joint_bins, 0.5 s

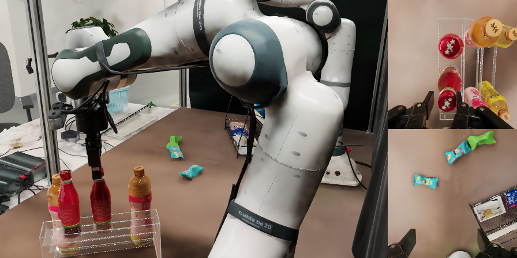R joints 9 -1 1 -93 0 84 5, 503 -430 456, -14 -1 -99, 7 -100 0, 87. L joints -6 -15 -12 -126 -3 112 -52, 456 382 334, 0 -1 -100, 60 -80 1, 37. Camera -147 1107 777, 39 -85 -34, -91 -42 0

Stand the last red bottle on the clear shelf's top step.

128 128 128 128 128 128 128 254 125 113 123 140 124 102 121 255
